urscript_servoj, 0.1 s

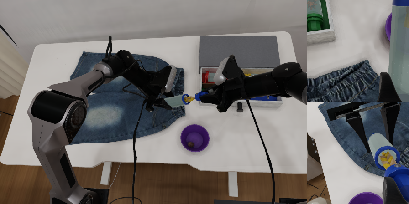R joints 15 98 -55 72 51 -94, 309 -53 227, 11 80 -59, 89 -35 -30, 21. L joints -18 118 -78 -43 62 107, 326 63 145, -20 -58 -79, -97 21 9, 35. Camera 1 1 856, 41 15 -90, 5 -99 -14
servoj([0.2600, 1.7110, -0.9529, 1.2597, 0.8904, -1.6413]) # right
rq_move(202) # right
servoj([-0.3109, 2.0622, -1.3559, -0.7457, 1.0899, 1.8613]) # left
rq_move(165) # left

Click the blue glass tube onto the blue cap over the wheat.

servoj([0.2880, 1.7368, -0.9551, 1.3001, 0.8636, -1.6771]) # right
rq_move(255) # right
rq_move(255) # left
